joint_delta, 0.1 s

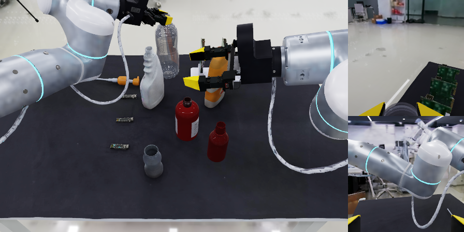R joints -12 -44 42 114 -8 80 -60, 594 -38 307, 22 95 -22, 97 -22 -1, 84. L joints 0 -71 -2 50 -23 56 88, 945 15 240, 41 -81 -43, -90 -44 -2, 28. Camera 116 19 689, 67 -2 -75, -5 -100 -2

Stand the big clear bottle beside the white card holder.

R500500500500500500500501 L504500495504499504504472
